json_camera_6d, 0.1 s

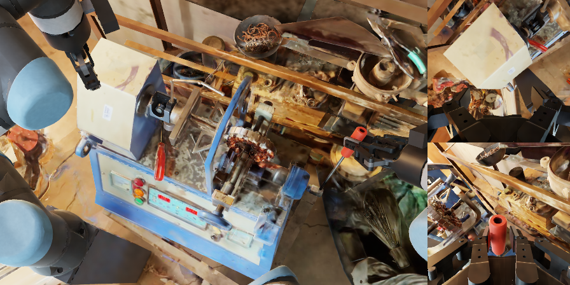R 288 -2 788, -52 -31 79, 85 -27 46, 28. L -243 -145 758, -3 34 94, 43 86 -29, 85. Camera 971, -1 -33 -94
{"right": {"position": [0.288, -0.002, 0.788], "rotation": [-0.074, -0.913, -0.401, 0.849, -0.269, 0.456], "gripper": 0.028}, "left": {"position": [-0.243, -0.145, 0.758], "rotation": [0.904, -0.394, 0.167, 0.427, 0.855, -0.294], "gripper": 0.085}}

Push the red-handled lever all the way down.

{"right": {"position": [0.289, -0.008, 0.797], "rotation": [-0.019, -0.919, -0.394, 0.855, -0.219, 0.470], "gripper": 0.028}, "left": {"position": [-0.243, -0.145, 0.758], "rotation": [0.904, -0.394, 0.167, 0.427, 0.855, -0.294], "gripper": 0.085}}
